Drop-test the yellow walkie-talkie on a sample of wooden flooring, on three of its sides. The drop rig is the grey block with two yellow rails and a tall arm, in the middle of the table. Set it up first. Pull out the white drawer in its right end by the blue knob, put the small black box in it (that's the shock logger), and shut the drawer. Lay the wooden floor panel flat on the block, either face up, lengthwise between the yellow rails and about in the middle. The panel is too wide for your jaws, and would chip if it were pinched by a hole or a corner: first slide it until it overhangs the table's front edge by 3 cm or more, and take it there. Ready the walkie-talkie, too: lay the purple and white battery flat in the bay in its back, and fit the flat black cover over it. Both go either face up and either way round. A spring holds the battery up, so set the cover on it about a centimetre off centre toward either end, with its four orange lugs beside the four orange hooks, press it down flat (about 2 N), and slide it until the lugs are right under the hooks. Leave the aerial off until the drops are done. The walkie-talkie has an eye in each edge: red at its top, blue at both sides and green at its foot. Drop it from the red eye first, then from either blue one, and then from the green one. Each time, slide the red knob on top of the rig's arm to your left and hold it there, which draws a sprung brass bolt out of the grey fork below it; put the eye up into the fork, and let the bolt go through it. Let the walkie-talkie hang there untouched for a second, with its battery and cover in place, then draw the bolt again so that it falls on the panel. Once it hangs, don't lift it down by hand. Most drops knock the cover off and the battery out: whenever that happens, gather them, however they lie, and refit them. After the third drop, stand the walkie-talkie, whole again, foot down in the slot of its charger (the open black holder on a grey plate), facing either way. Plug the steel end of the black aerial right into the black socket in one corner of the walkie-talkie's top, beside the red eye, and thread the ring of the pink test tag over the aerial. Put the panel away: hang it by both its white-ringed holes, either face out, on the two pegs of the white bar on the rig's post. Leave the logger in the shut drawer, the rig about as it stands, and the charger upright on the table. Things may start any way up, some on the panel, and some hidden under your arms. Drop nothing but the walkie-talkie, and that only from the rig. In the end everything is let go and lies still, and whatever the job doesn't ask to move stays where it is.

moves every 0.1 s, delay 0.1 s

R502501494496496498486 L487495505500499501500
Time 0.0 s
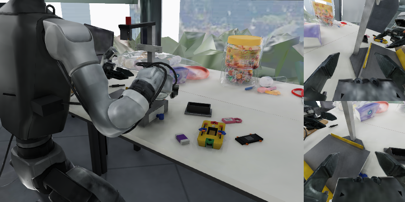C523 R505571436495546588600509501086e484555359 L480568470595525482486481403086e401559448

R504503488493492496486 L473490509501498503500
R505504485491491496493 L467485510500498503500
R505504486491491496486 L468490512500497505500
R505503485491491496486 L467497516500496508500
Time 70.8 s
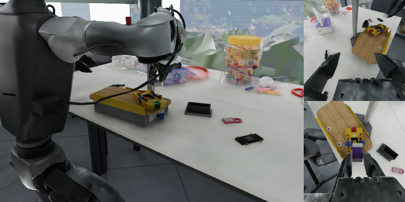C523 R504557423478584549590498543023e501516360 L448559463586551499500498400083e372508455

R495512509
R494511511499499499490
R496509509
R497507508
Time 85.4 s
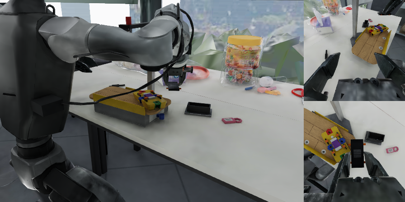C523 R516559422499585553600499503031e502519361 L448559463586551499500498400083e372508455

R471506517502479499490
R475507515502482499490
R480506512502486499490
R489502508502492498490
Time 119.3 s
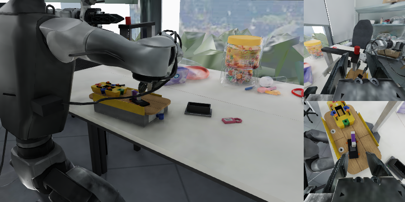C523 R497565428464574556583498556040e501524359 L477515440596502471471497404041e390527468

R493502501497496499500
R495502500498497500500
R496501499
R497499500
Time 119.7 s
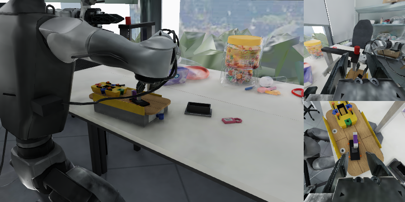C523 R495566428463576553581499559040e502525361 L477515440596503471471497404041e390527468

hold
hold
hold
hold
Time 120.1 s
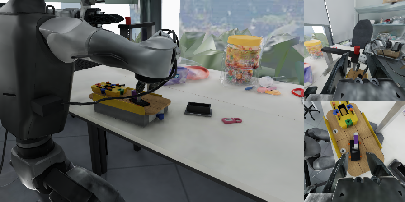C523 R495566428462576553581499559040e502525361 L477515440596503470471497404041e390527468

hold
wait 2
R496504507500500500492
R492507512500500500492
R493508510
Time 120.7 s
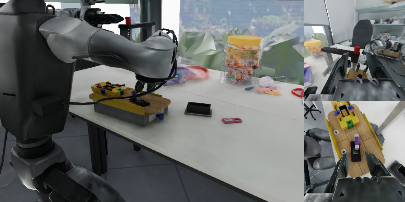C523 R494566430461576552580499560035e502526362 L477515440596503470471496404041e390527468

R494509507499501499493
R495508508499501499493
R494506509
R496506507
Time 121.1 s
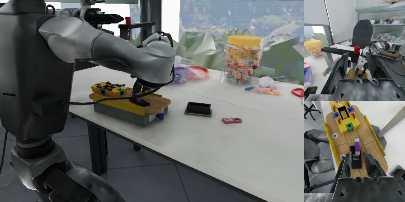C523 R491568433461576552580499560027e503529365 L477515440596503470471496404041e390527468

R497505504
R497504504
R497504505
R495504507
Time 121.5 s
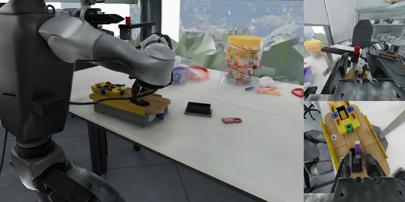C523 R490570435462577552580500560026e503530367 L477515440596503470471496404041e390527468

R497504505
R499502503
R500501501
R500501502500500500474
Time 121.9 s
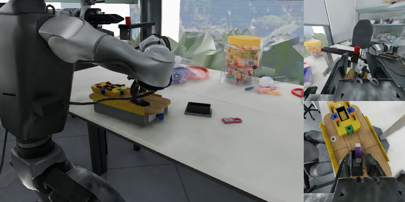C523 R489571436462577552580500560026e503531369 L477515440596503470471496404041e390527468

R500501502500500500474
R500501501500500500488
R500501500500500500489
R500500500500500500489
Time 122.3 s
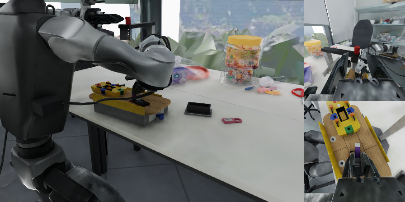C523 R489571436462577552580499560011e503531369 L477515440596503470471496404041e390527468

R500500500500500500489
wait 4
R512493495502503497490
R523485491504506495490
R533483490506508492490
R535483493509508491490
R529488496508507492490
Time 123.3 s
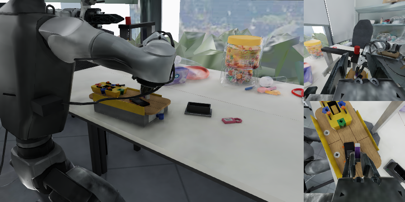C523 R499568432474578557585490552011e502527362 L477515440596503470471496404041e390527468

R530489495509508489490
R533490492510510487490
R534493488510511484490
R530491490511510483490
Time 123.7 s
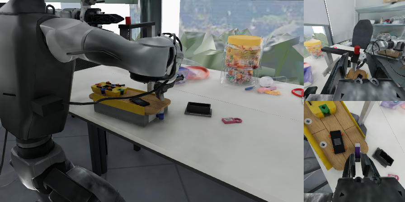C523 R509567427490576564588477542011e499523356 L477515440596503470471496404041e390527468

R526493489511508481490
R523494488511507481490e487490483
R521495487511505479490e486498483
R521495487511504477490
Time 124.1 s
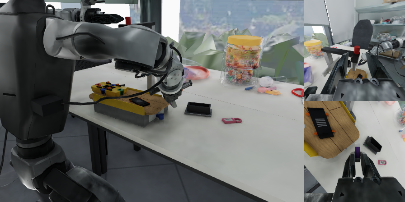C523 R517570418512571569586458528011e495518349 L477515440596503470471496404041e390527468

R515500483509501476490
R509506479508500477490
R498512478506497481490
R492514481505496486490
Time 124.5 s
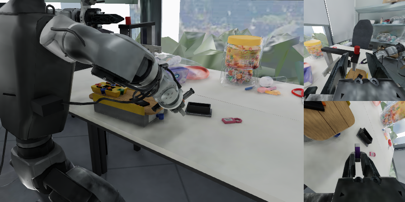C523 R522572410532559574573435520011e489521342 L477515440596503470471496404041e390527468

R487516484503496491490
R487515486502497494490
R490511490500498497490
R492511493500498498490
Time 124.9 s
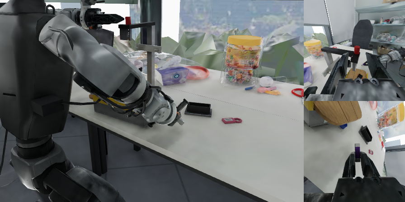C523 R519577405537551578564425519011e484524338 L477515440596503470471496404041e390527468

R493512495
R494513495
R494511495
R495510496
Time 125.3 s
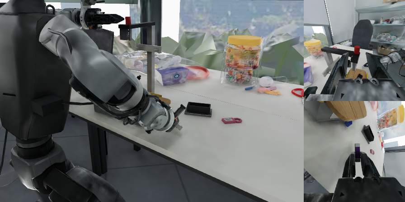C523 R518580403537550578562424520011e483526338 L477515440596503470471496404041e390527468

R496510497
R496511498
R496511497
R496508497
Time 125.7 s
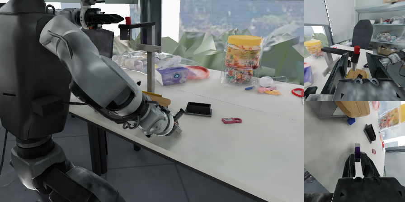C523 R518582403537550578562424520011e483528338 L477515440596503470471496404041e390527468

R496505497
R496503498
R496502498
R496502498
R496502498
R497501500
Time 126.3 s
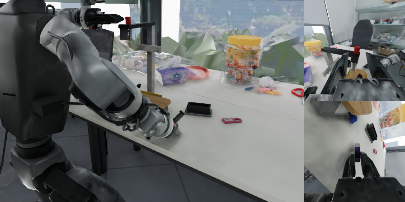C523 R517583403537550578562424520011e483529338 L477515440596503470471496404041e390527468

R498501500
R498501500
hold
hold
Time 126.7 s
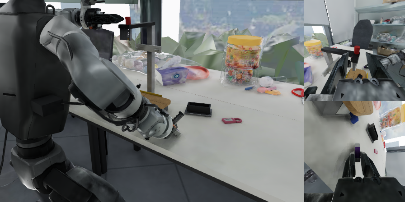C523 R517584403536551578562424520011e482529338 L477515440596503470471496404041e390527468

hold
R500500500500500499514
R500500500500500499508
R500500500500500500505
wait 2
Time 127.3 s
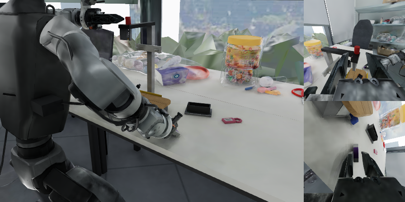C523 R517584403536550579562424520019e482529338 L477515440596503470471496404041e390527468

hold
R498497495
R496493490
R495488490
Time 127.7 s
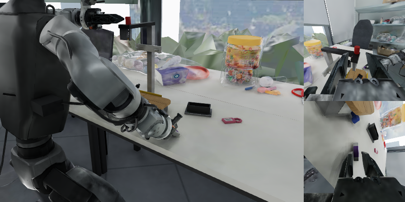C523 R516584401536552578563425521019e482528338 L477515440596503470471496404041e390527468

R496485492
R499489497
R501492501
R502495503
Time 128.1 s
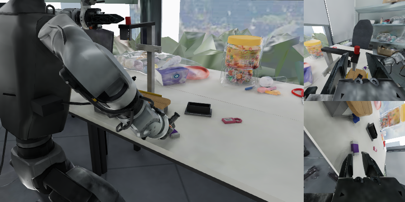C523 R514581397536552578562425521019e481523336 L477515440596503470471496404041e390527468

R501497502
R500498502
R500498501
hold
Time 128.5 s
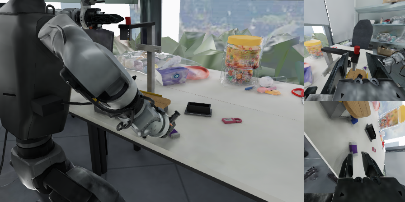C523 R514580398536551578562424521019e481523336 L477515440596503470471496404041e390527468

hold
hold
hold
R504485502
R508471504499500501500
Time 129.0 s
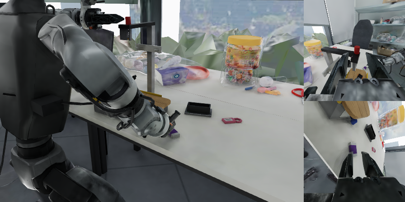C523 R515580398536551578562424520019e481522336 L477515440596503470471496404041e390527468

R520472512498500503512
R533478520498501504512
R537488518497502504507
R535496515494504508511
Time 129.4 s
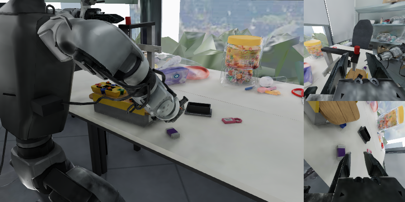C523 R523571404533555577565428524031e487516341 L477515440596503470471496404041e390527468

R532500518493503512510
R523503511494503510505
R512508508492503514511
R503511513490500518511
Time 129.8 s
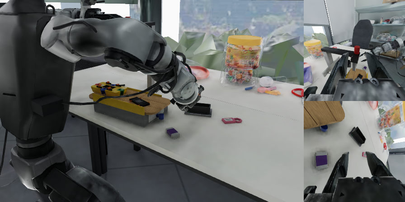C523 R530569412527561575571435527042e494516347 L477515440596503470471496404041e390527468

R495505522491498520514
R487508517489497521510
R478505513489494520508
R475499515491492519500
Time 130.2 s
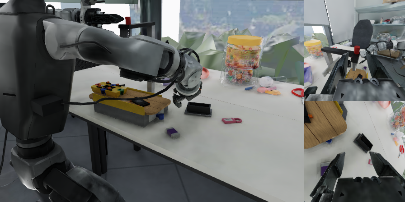C523 R527569421508571570582455536059e497522352 L477515440596503470471496404041e390527468

R469497512492492517500
R465495511493492516500
R472496506495494512500
R470494506496493510500
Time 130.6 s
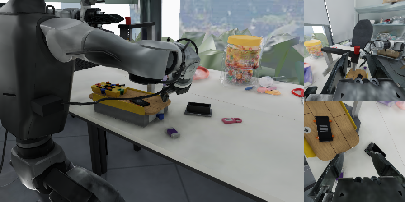C523 R517569426486576563585476547062e500524357 L477515440596503470471496404041e390527468

R468494505496493509500
R466493506497492509500
R470494504497493507500
R476494503498495505500
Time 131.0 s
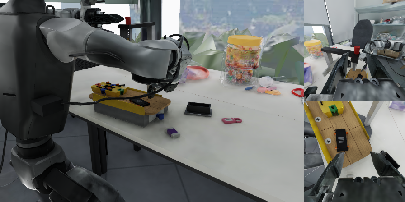C523 R506568427472577558582488555062e501525359 L477515440596503470471496404041e390527468

R481495503498496504500
R485495503499497504500
R488496503499497503500
R490496502500497502500
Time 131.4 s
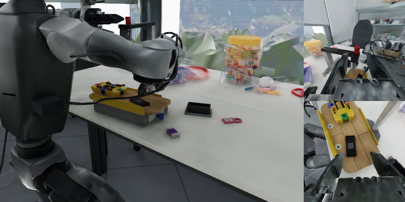C523 R499567428465577554580495559062e501525360 L477515440596503470471496404041e390527468

R492496503500498501500
R493495503500498501500
R493496503500498501500
R493496503500498501500
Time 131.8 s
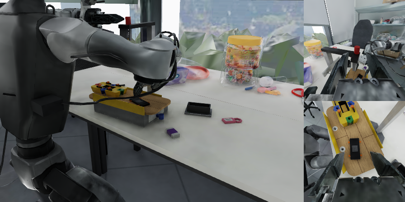C523 R495567428462576552579497562062e502525360 L477515440596503470471496404041e390527468

R496496503
R499496503
R501497502
R501497502
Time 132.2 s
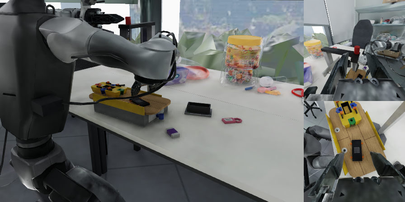C523 R494567428460576551578499563062e502526361 L477515440596503470471496405041e390527468

R501496502
R501497503
R501498502
hold
hold
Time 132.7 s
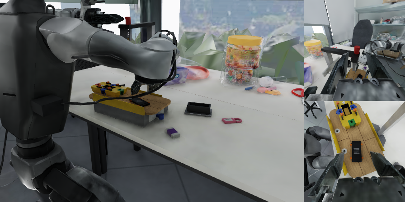C523 R494566429460576551578498563062e502526361 L477515440596503470471496405041e390527468

hold
R500507502500501500481
R498513503500501500481
R497516503500500500489
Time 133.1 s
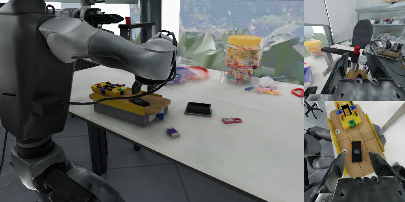C523 R493567429459575552578499563049e502526361 L477515440596503470471496405041e390527468

R498515502
R499512502
R499510501
R499510501
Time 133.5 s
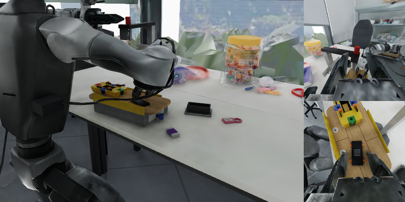C523 R492571430459575552578499563043e502529362 L477515440596503470471496405041e390527468

R498510501
R498510502
R498508501
R499505500
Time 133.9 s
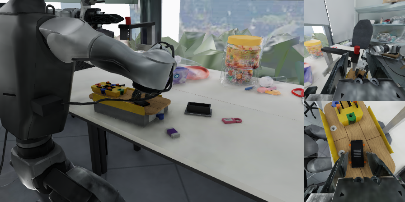C523 R492574431459575552578499563043e502531363 L477515440595503470471496405041e390527468

R499503500
R499502500
R499502500
R499502500500500500460
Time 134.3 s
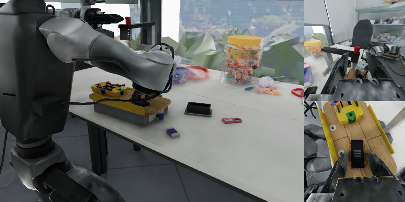C523 R492575431460576552578499563043e502531363 L477515440595503470471496405041e390527468

R499502500500500500460
R499501500500500500470
R499501500500500500470
R500501499500500500470
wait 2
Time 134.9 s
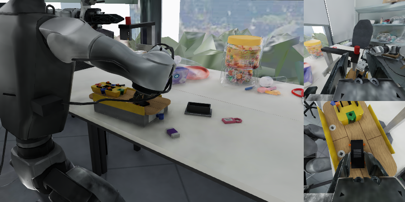C523 R492575431460575552578498563031e502531363 L477515440595503470471496405041e390527468

hold
hold
R503488497
R506474496
R517474490500502501490
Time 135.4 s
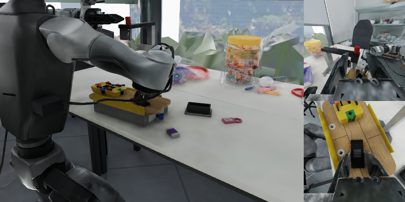C523 R493574430461576551578498562031e501530362 L477515440595503470471496405041e390527468

R526481486501502501490
R531489484502503501490
R535491486503503500490
R536493486503503499490
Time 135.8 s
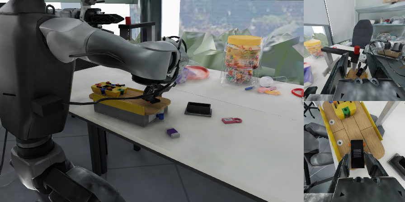C523 R501570424462577552580500559031e501525359 L477515440595503470471496405041e390527468

R539494484503504498490
R541498484502505498490
R541502485502505498490
R541504486502506499490
